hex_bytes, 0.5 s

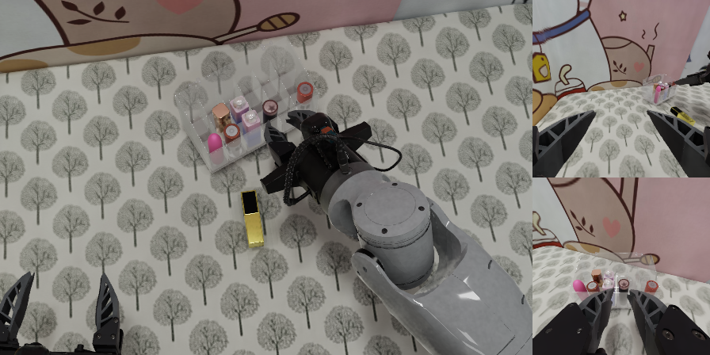R 23 857 398, -46 47 75, 86 2 51, 26. L -229 817 181, 2 24 97, 100 2 -3, 79. Camera 952, 0 93 36, 100 0 0

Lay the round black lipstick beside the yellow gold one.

7E281286982F8027BDAEF800800800800800800000
